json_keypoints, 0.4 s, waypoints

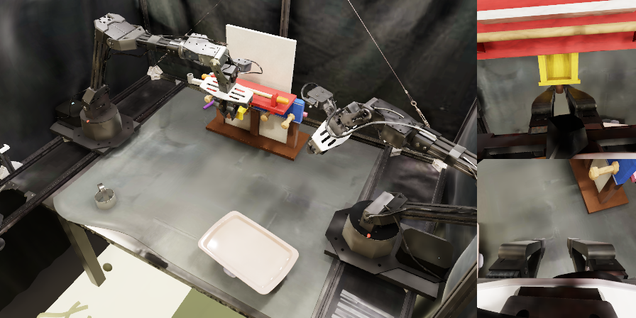R 64 -266 214, 18 55 -82, 96 -28 2, 29. L 93 5 198, 27 1 -96, -1 -100 -2, 14. Camera -682 -461 855, 64 36 -68, 49 -87 0
{"right": {"points": [43.1, -331.9, 312.4, 40.9, -259.3, 213.9, 87.6, -272.8, 214.9]}, "left": {"points": [61.1, 3.9, 313.2, 93.2, -11.3, 197.4, 93.4, 22.2, 197.9]}}

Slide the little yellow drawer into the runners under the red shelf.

{"right": {"points": [43.1, -331.8, 312.5, 40.5, -259.0, 213.9, 87.9, -272.8, 214.9]}, "left": {"points": [77.2, 2.0, 313.4, 109.0, -6.2, 197.6, 108.9, 13.8, 197.8]}}
